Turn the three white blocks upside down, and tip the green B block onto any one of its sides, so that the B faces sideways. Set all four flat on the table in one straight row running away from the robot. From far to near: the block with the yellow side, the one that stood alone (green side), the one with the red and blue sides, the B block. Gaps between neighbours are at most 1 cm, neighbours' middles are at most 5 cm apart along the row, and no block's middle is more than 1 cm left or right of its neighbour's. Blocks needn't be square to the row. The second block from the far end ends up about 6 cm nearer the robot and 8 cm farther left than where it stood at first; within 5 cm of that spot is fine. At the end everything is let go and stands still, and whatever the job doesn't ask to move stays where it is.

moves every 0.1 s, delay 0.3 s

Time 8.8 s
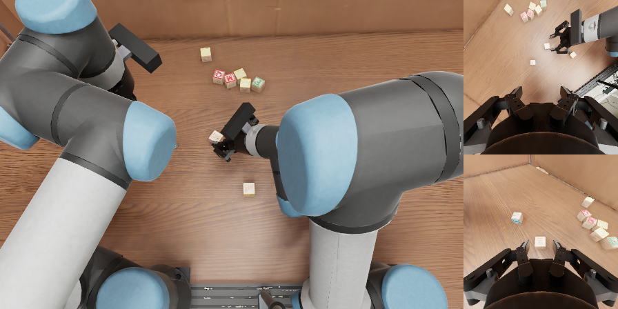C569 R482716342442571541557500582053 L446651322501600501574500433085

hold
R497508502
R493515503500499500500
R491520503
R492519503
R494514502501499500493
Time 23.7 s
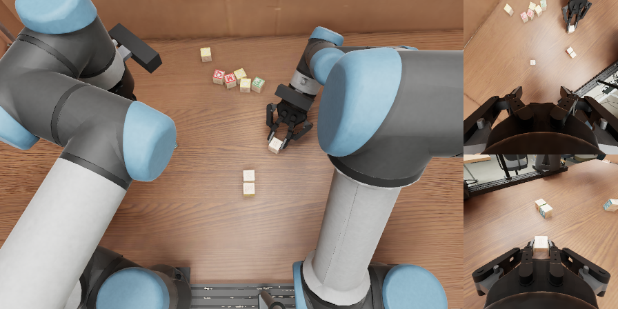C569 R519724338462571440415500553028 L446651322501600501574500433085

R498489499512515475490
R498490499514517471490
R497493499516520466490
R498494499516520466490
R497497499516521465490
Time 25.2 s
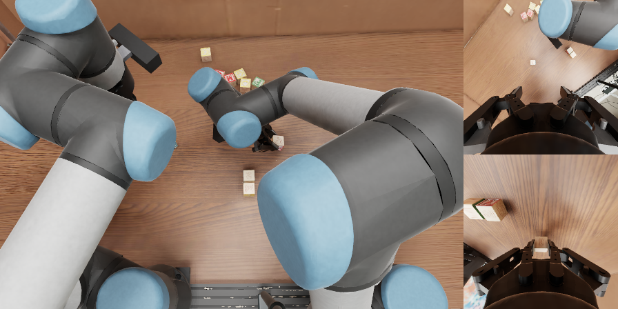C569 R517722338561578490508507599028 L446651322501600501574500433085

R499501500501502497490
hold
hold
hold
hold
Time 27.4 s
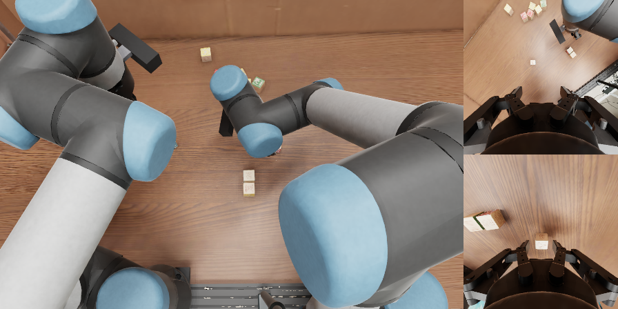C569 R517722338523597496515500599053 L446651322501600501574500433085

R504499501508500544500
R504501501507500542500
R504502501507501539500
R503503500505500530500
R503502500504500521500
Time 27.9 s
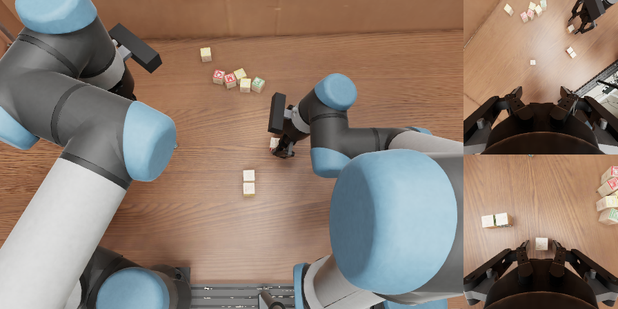C569 R519721338455589507515500599053 L446651322501600501574500433085

R501501500502500510500
R501501500500501504500
hold
hold
hold
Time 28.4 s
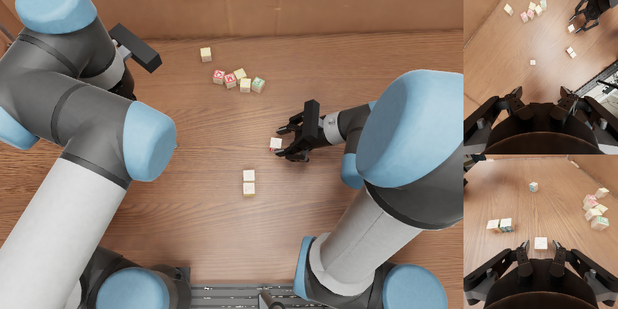C569 R520722338430571511516500599053 L446651322501600501574500433085

hold
R499503500
R498507500500499500500
R498508500500499500493
R498506500500499500493
R499502500500500500460
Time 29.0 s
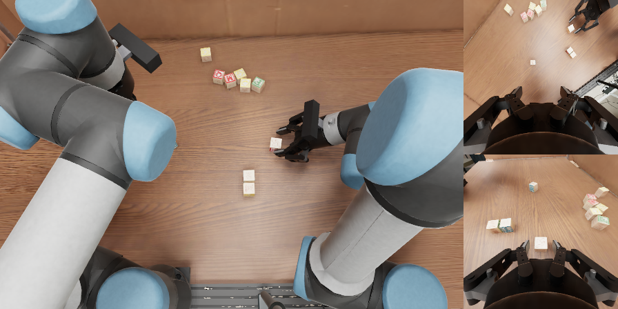C569 R520723338430571511516500599053 L446651322501600501574500433085

R499500500500500500460
R500498501500500500460
R500498501501500500471
R500496501500501499472
R500495501499501499472
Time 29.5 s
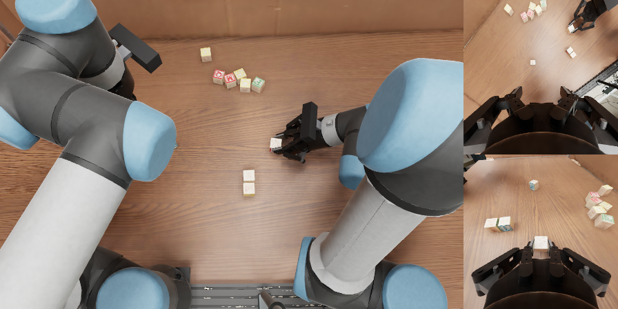C569 R519725338430571510515501599029 L446651322501600501574500433085

R499490501494505494472
R498487500489509490490
R494483499482516484490
R491483498479519481490
R486486496476522477490
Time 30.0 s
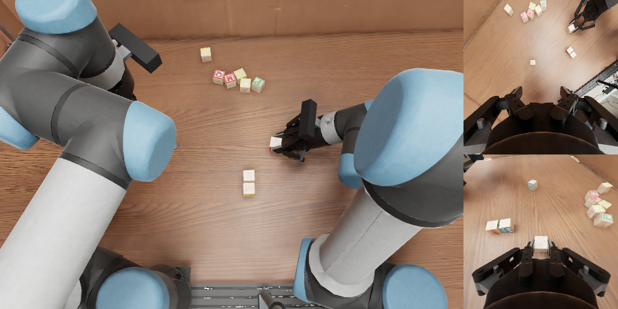C569 R519722338435576509521506598028 L446651322501600501574500433085

R483490494474522476490
R480494494473523476490
R480497494474523476490
R480500493474523476490
R481502492474523476490
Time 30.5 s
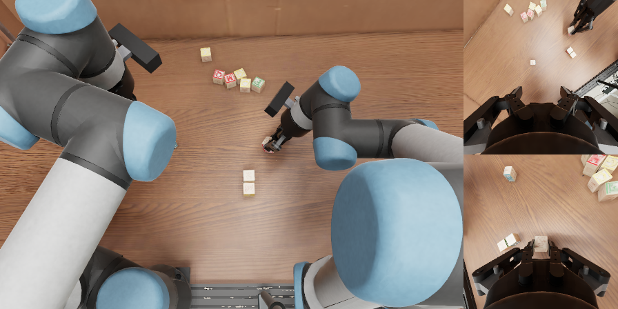C569 R513717336466594491557528577028 L446651322501600501574500433085

R481504492473523477490
R482505492473523476490
R484507492474523477490
R485508492475522477490
R489509492478519480490
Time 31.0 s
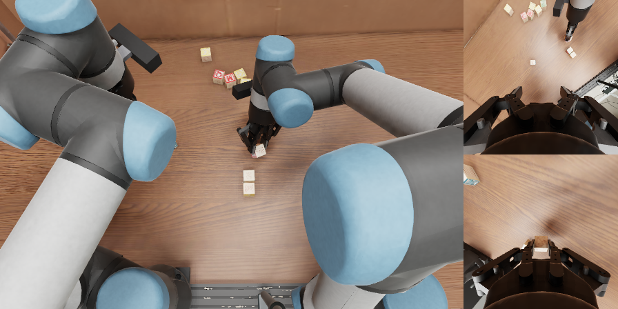C569 R504718332493590458590524536028 L446651322501600501574500433085

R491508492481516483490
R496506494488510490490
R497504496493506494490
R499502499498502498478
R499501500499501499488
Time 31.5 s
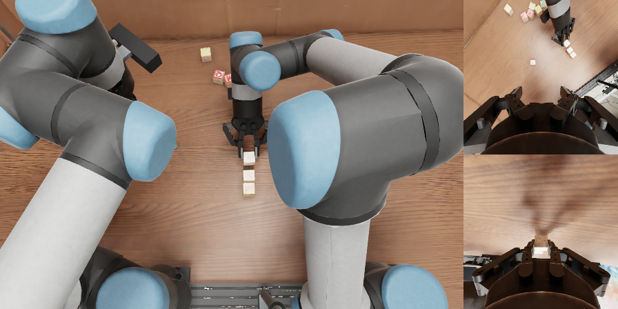C569 R500722328501572431600502504023 L446651322501600501574500433085

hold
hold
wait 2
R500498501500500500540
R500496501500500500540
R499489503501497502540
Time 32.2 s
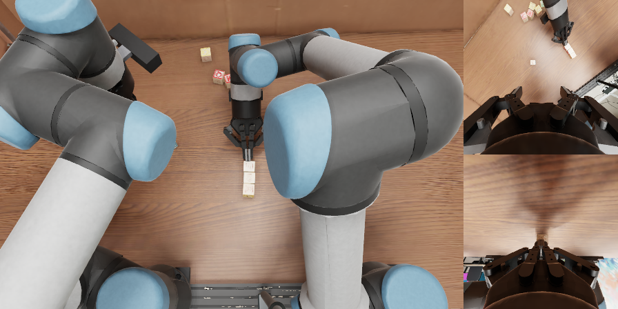C569 R500722328501570429600500502001 L446651322501600501574500433085

R499484504502495505538
R494479507505489511526
R489478509507485516514
R480482511509478522500
R474486512510475525500
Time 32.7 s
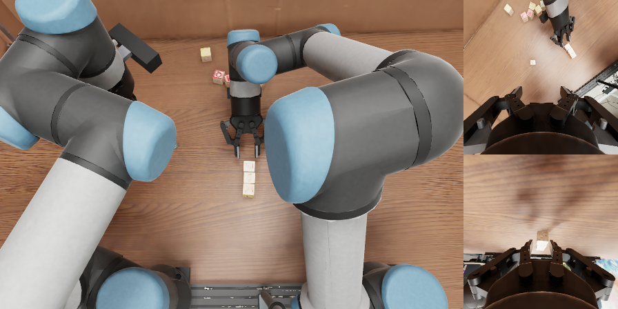C569 R499718329501572430599506508051 L446651322501600501574500433085

R469492511511472528500
R468493511512471530500
R468496511512470531500
R468496511512469531500
R468498510512469531500
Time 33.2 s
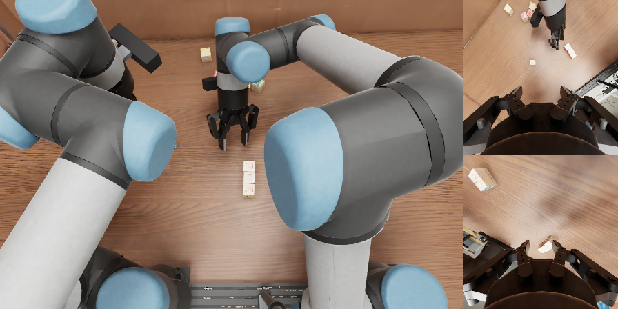C569 R487713334496581442579539548053 L446651322501600501574500433085

R467499509512469531500
R467500508512470531500
R467500508511470530500
R468501508511469530500
R468502508511469530500
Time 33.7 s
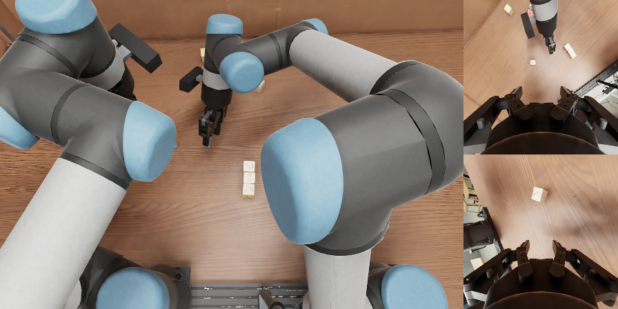C569 R472712339479585452521552583053 L446651322501600501574500433085

R468503507512470531500
R468503507512470531500
R471504506511472528500
R474504506510474526500
R479505504508479521500
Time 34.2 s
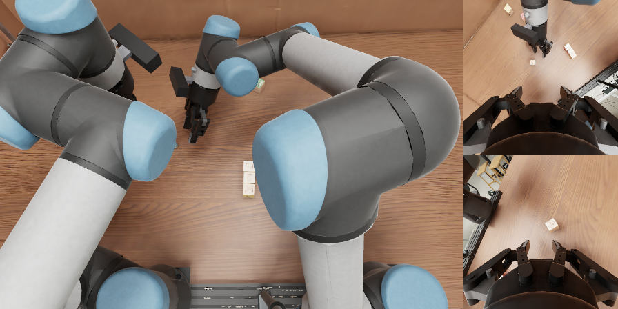C569 R458713342461579453457530585053 L446651322501600501574500433085

R482505503506483517500
R489505501504490510500
R493505500502494506500
R498503500
R499502500
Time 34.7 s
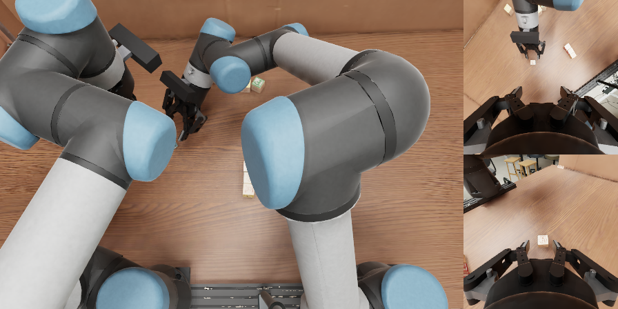C569 R449715344453571448427501568053 L446651322501600501574500433085

hold
hold
R496507496
R493515492
R492520491
R493520492
